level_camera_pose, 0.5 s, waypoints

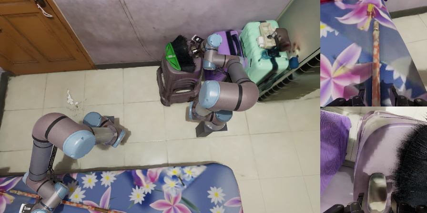R 267 1194 792, -14 92 38, -94 0 -34, 48. L -687 1239 -193, -46 88 8, 18 0 98, 44. Camera 1839, 0 95 30, 100 0 0
R567798448486592538406500466048 L328810202454588508518500598044

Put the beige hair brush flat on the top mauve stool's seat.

R567788448486592538406500466048 L328810202454588509518500598044
